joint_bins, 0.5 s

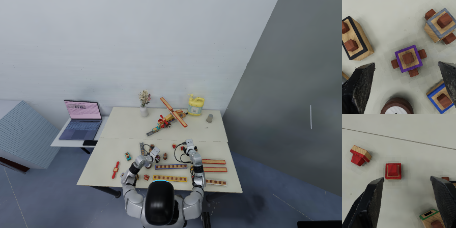R joints -51 -27 -1 6 34 80 -3, 415 -157 96, 69 17 -71, 22 -98 -2, 51. L joints -52 38 -22 -8 -68 85 23, 345 96 64, 51 -23 -83, -56 -82 -12, 73. Camera -57 -44 1066, 65 2 -76, 3 -100 -1

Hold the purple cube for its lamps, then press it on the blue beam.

140 132 154 152 135 83 120 159 89 149 65 141 154 104 56 193
